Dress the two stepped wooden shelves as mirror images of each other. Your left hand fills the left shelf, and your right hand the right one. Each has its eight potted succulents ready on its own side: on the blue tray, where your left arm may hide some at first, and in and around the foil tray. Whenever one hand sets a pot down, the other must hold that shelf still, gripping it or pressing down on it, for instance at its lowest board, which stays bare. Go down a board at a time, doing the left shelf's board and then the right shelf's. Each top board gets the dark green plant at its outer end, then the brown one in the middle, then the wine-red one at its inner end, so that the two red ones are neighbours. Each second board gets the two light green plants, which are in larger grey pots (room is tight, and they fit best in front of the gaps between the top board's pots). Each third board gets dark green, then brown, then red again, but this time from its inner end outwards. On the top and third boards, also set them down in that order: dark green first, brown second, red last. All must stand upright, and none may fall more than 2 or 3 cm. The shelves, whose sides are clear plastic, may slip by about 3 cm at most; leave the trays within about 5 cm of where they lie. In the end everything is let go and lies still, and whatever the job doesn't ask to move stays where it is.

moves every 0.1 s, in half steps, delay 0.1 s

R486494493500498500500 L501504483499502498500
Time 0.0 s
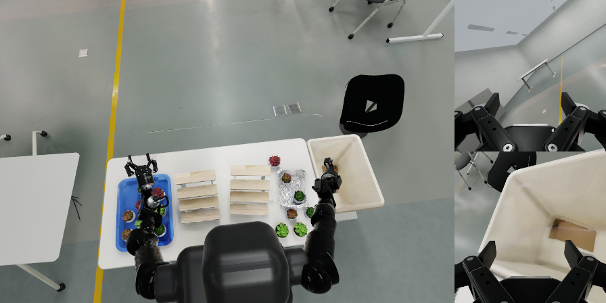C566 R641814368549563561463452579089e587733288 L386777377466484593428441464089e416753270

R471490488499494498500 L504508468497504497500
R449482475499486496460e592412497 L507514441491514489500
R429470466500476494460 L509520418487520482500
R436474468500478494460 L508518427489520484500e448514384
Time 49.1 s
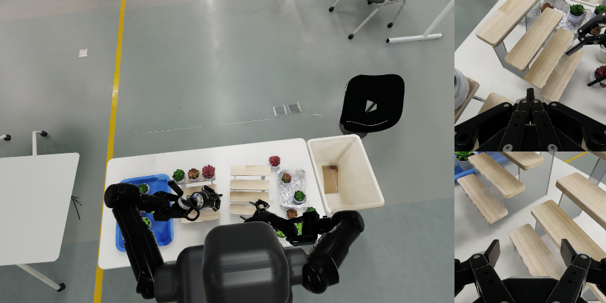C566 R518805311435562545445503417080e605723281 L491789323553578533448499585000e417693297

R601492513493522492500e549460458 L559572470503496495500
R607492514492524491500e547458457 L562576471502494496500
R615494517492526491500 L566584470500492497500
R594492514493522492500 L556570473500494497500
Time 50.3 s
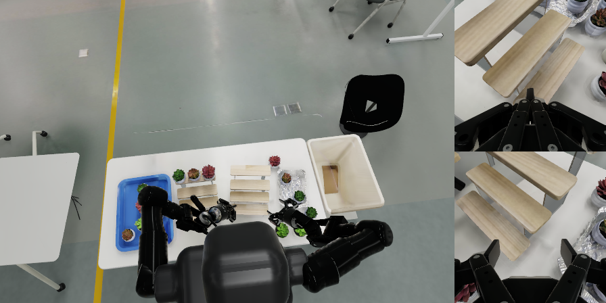C566 R554804316455572553425502434081e617708270 L507812316552577538441500581000e432721300

R601502519492524497500 L510534494
R605502521492526497500 L507530496
R615504523490528495500 L506528498
R596502520492524497500 L504522499e489536484
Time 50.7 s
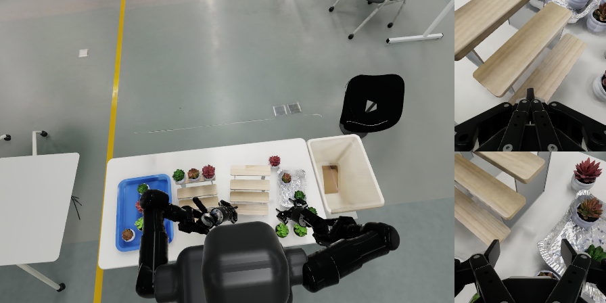C566 R565805318462575554419501441081e619705268 L508816315551577538440500580000e432726298

R600504522492524497500 L503518497e484534482
R605506524490526495500 L503516497
R607508524490526495500 L498514501
R595508521492522497500 L498512501
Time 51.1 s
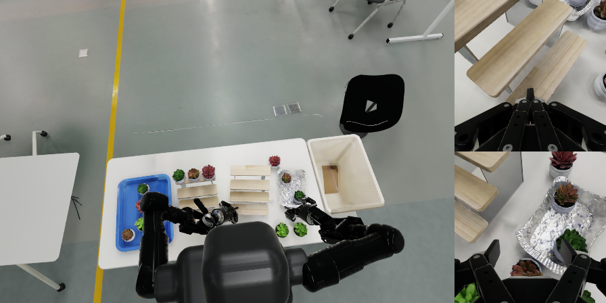C566 R577806320469578554414501449081e620702266 L509819315551577538441500581000e431729297

R586510521492520497500 L497510500e484524485
R576510521493518498500 L497508500e483524483
R567510519494516500500 L497508500
R557510520494514500500 L497508503
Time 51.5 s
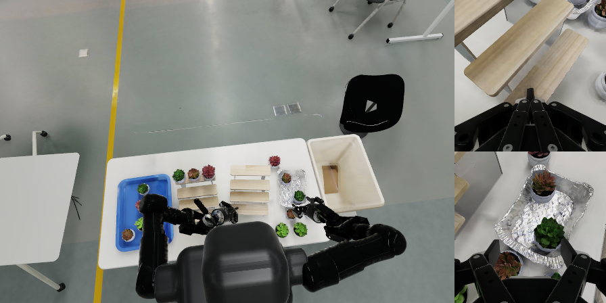C566 R588808322475581554410500457081e620701265 L509820315551577538441500581000e430732295

R547508518496512498500 L497506503
R536510517497510500500 L497504503
R521512516497508500500 Le484518485
R511514516 Le484520485
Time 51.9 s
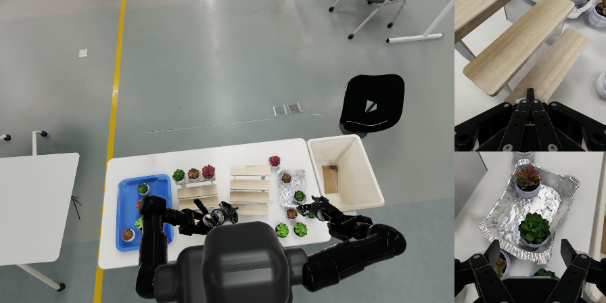C566 R593809324478582553408500461081e620701266 L509820315552577538441500581000e429734294

R505514515
R502514514 L497502500
R499514514 L497502500
R499512511
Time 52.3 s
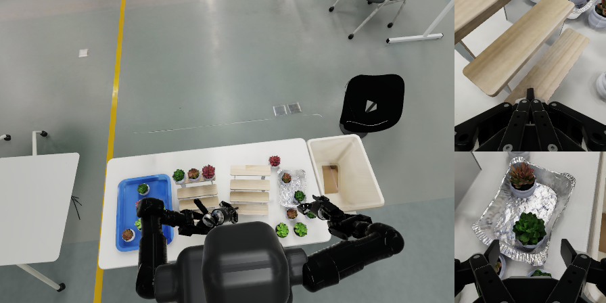C566 R594811325479582553407500463081e620702266 L509820315552577538441500581000e427735293

R498508510 Le492512491
R498504507 Le493510492
R497502505
R495500504
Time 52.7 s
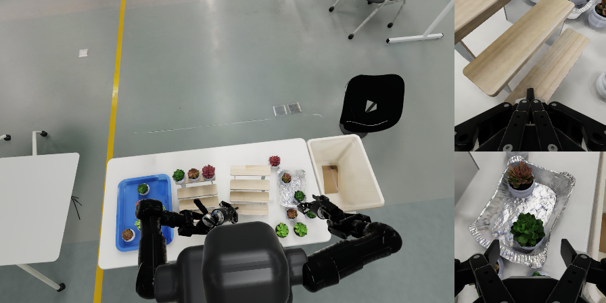C566 R595812326479582553407500463081e619703267 L509820315552577538441500581000e426736292

R495500504
R494500502
R496500501
hold
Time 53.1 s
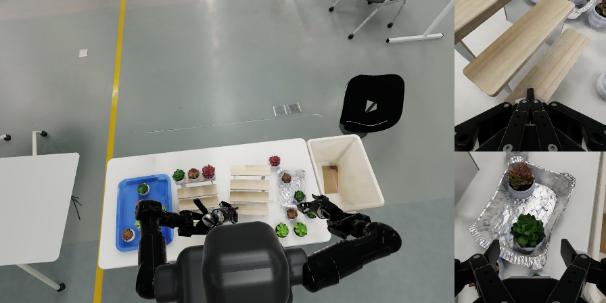C566 R594812326479582553407500463081e619704267 L509820315552577538441500581000e426737291

hold
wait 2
R495512510
R493526519
R489540530
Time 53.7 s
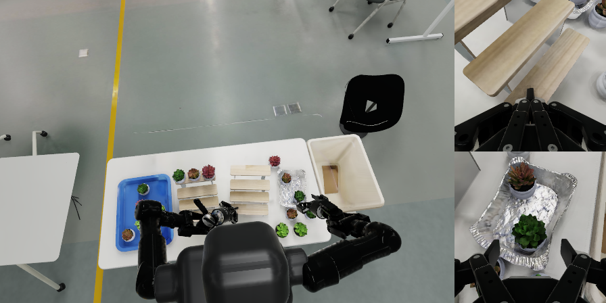C566 R594813327478582553407499463081e619704268 L509820315552577538441500581000e426737291

R489550536
R486548536
R488546532
R489538528
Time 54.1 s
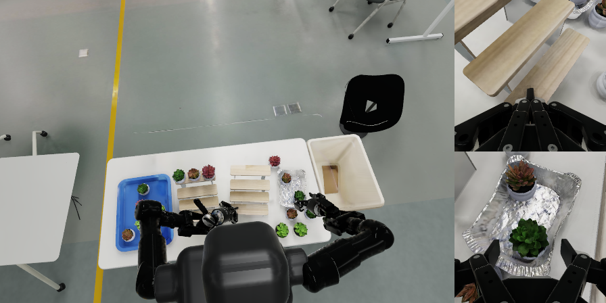C566 R592818331478582553407500463081e617709271 L509820315552577538441500581000e426737291

R491532523
R494526518
R495520515
R498514510
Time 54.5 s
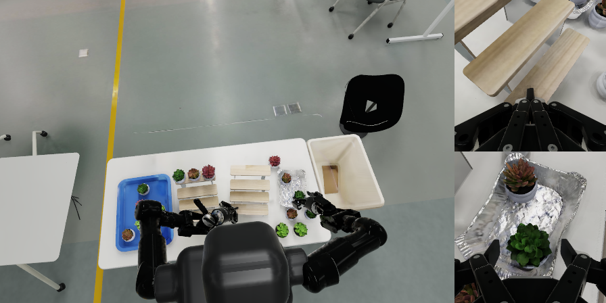C566 R591821333478582553407500463081e615713272 L509820315552577538441500581000e426737291

R498510507
R498506504500500500471
R500504503500500500471
R501502502500500500481
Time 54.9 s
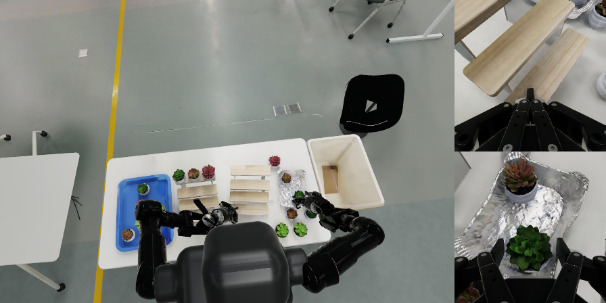C566 R591822334478582553407500463064e614714273 L509820315552577538441500581000e426737291

R501502502500500500494
R502502499500500500494
R502502499500500500494
R502502499500500500483
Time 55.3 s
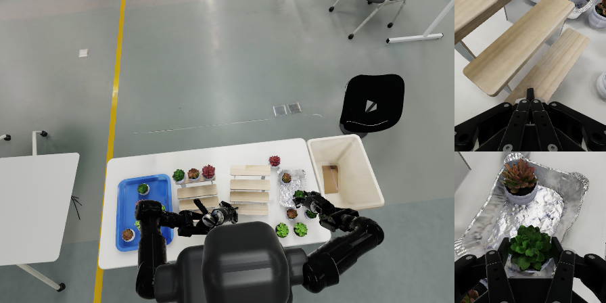C566 R591822334478582553407500463058e614714273 L509820315552577538441500581000e426737291

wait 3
R502502496
R493490504
R485478510
R472456519
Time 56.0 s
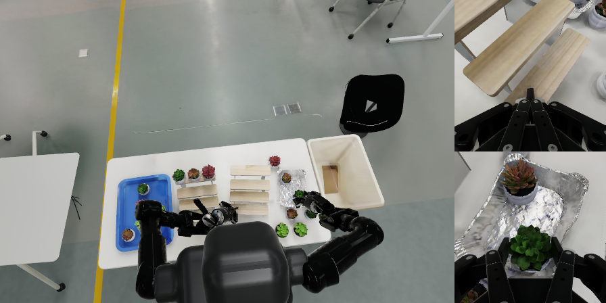C566 R591822334478582554407499463058e614714273 L509820315552577538441500581000e426737291

R462434530
R454402542
R445378547
R436356552
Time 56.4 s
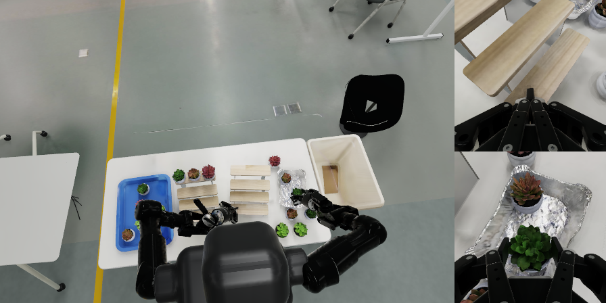C566 R586815337478582553407499463058e615709274 L509820315552577538441500581000e426737291

R429340553
R444368543
R439362542
R433358542
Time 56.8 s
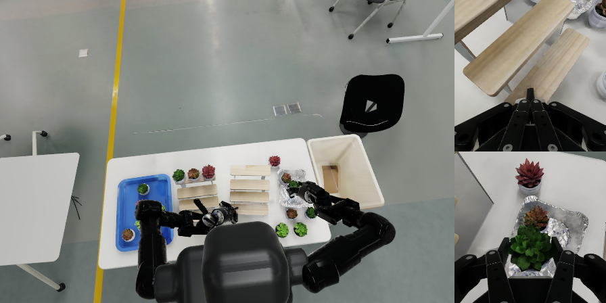C566 R579802342478582553407499463058e616703274 L509820315552577538441500581000e426737291

R421348546
R435376538
R426372540
R410374543
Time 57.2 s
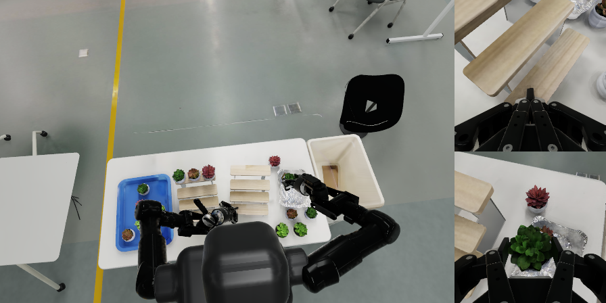C566 R570786347478582553407499463058e616697276 L509820315552577538441500581000e426737291

R391370548
R408396540
R404416535e460480555
R408436531e457482558
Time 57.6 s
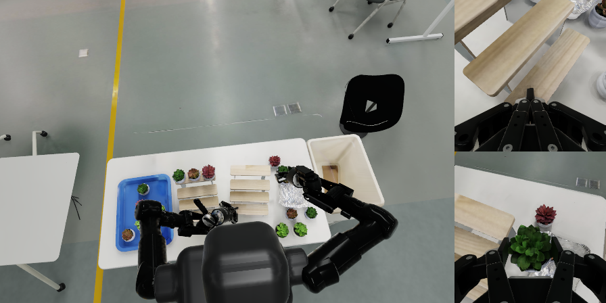C566 R561775352478582553407499464058e614695279 L509820315552577538441500581000e426737291

R413448530
R426464524
R436478521
R446490517
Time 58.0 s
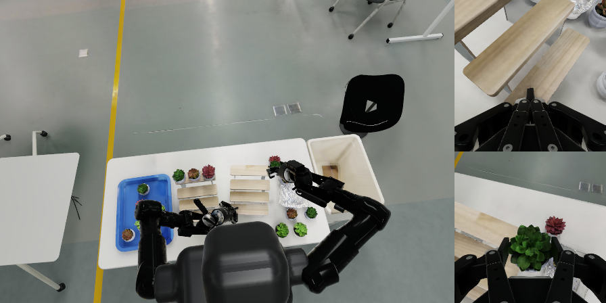C566 R551769355478582553407499463058e609693285 L509820315552577538441500581000e426737291

R455498515e462488538
R462504514e465486536
R474502512
R482506510
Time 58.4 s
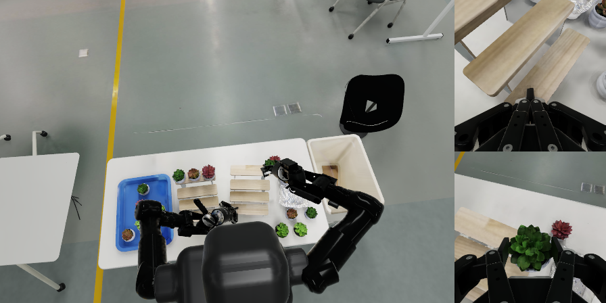C566 R546769356478582553407499463058e605693289 L509820315552577538441500581000e426737291

R488508508
R494510505
R497512505e485486513
R500512506e485484513
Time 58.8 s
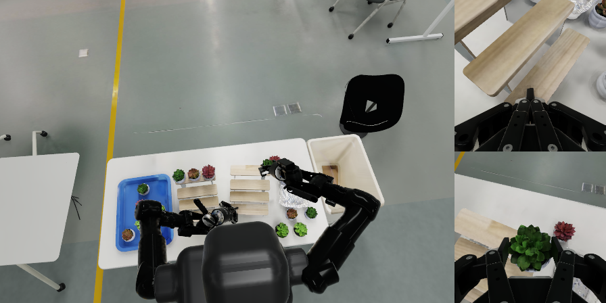C566 R544771357478582553407499463058e603692291 L509820315552577538441500581000e426737291

R500510506
R498506504
R500504503
hold
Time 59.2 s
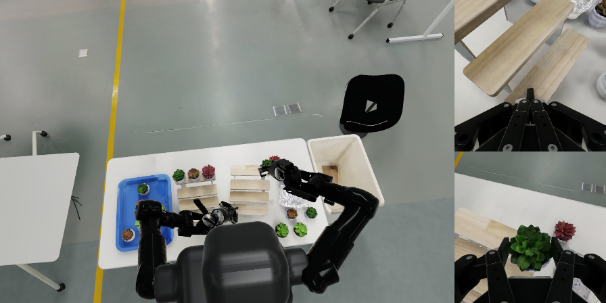C566 R544772357478582553407499463058e602691292 L509820315552577538441500581000e426737291

hold
R501496504
R501496504
R501496504
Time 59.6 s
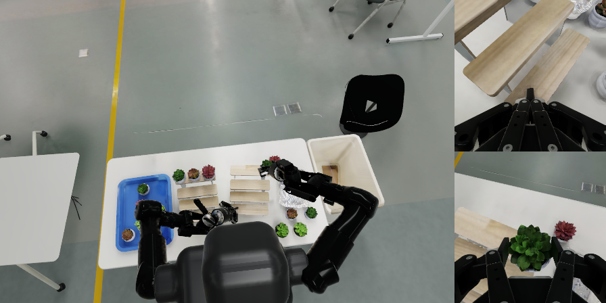C566 R543772357478582553407499463058e602691292 L509820315552577538441500581000e426737291

R501496502
hold
hold
hold
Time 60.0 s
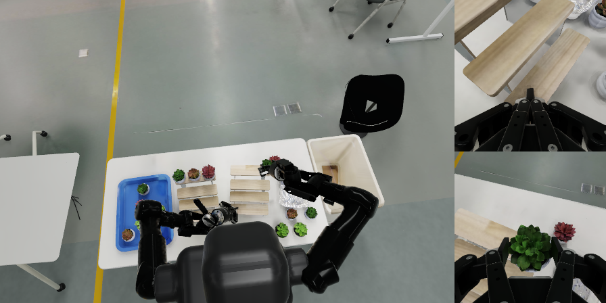C566 R544772358478582553407500463058e601691292 L509820315552577538441500581000e426737291

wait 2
R500508500
R498514501
R497520503
R496524501499500498490
R497524500e485496513
R499522498e484492511
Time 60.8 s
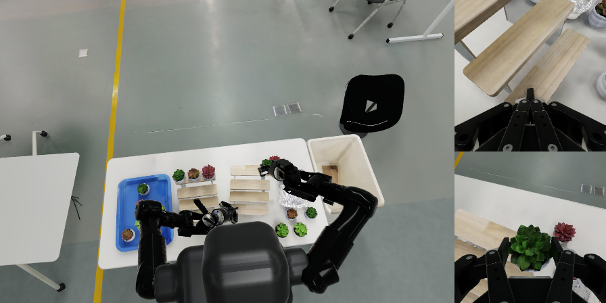C566 R543773358478582554407500463058e601691293 L509820315552577538441500581000e426737291

R499516498
R497508500
R497506500500500500514
R497504500500500500512
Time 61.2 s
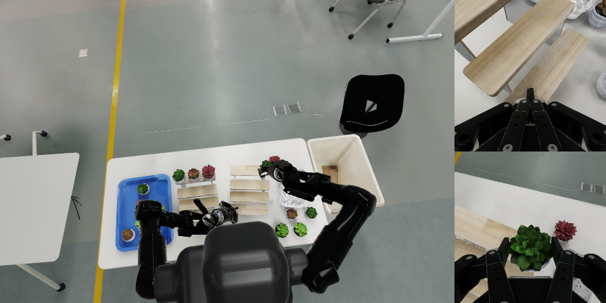C566 R543775358479582553407500463059e600690294 L509820315552577538441500581000e426737291

R497504500500500500509
hold
hold
hold
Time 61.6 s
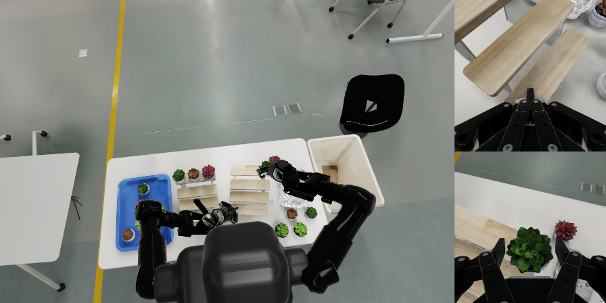C566 R543775358479582553407500463068e599690294 L509820315552577538441500581000e426737291

R502488493
R505474485
R515460471
R527450461499500498500
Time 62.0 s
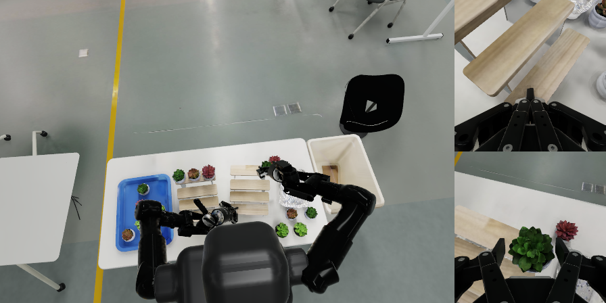C566 R543775357479582553407500463068e600689294 L509820315552577538441500581000e426737291

R542460454497496497509e539456456
R555472450495494497509e542458451
R573502450490492495506
R585528451488490495500
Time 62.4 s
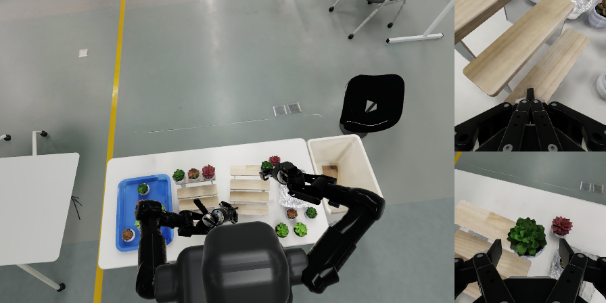C566 R547770353479583552408500462077e604685290 L509820315552577538441500581000e426737291

R585540458488490495500
R588558467486490493500
R590572476484490493500
R592584482482490492500
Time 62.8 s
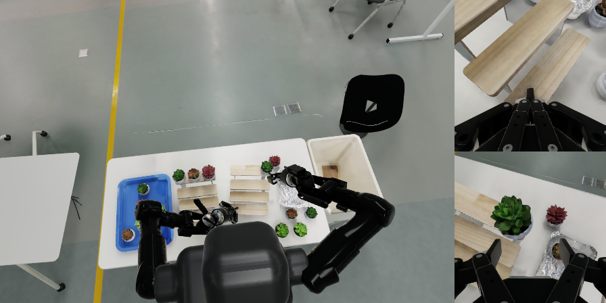C566 R557775348478585547409500458077e608684285 L509820315552577538441500581000e426737291

R590594491482492492500
R588602498482492492500
R583604505482492492500
R577610510482492492500
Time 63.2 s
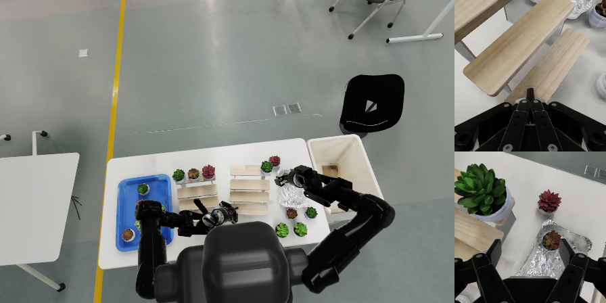C566 R565783348479588542411500455077e608686285 L509820315552577538441500581000e426737291

R574610513481494490500
R568608515484494490500
R554588511485496492500
R544580512489496493500
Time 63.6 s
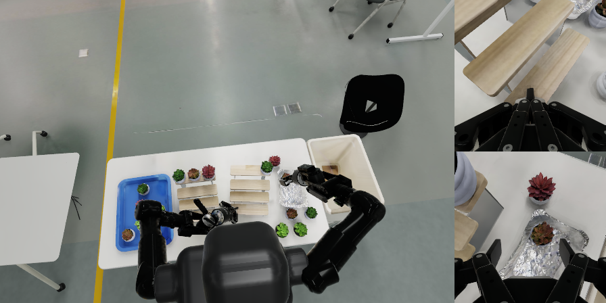C566 R573795351481591536412500453077e605692289 L509820315552577538441500581000e426737291

R536570511490498495500
R530564511490498495500
R525558510492498497500
R519548507495498497500
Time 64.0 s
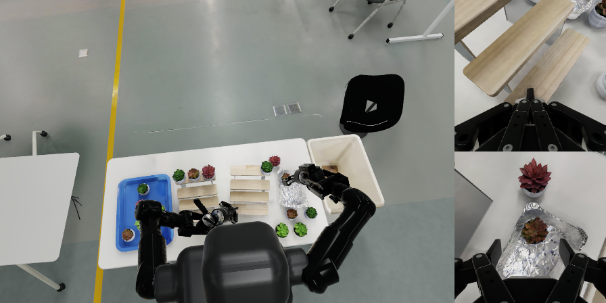C566 R577803352482593532412500452077e602697292 L509820315552577538441500581000e426737291

R515542505
R510536502
R507532502
R504528502
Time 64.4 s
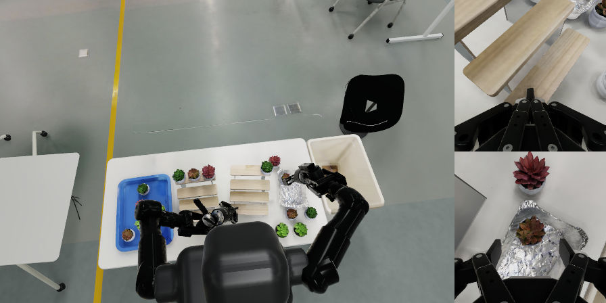C566 R578807354483594531413500451077e600700294 L509820315552577538441500581000e426737291

R504526502
R503524500
R503522500
R502518499
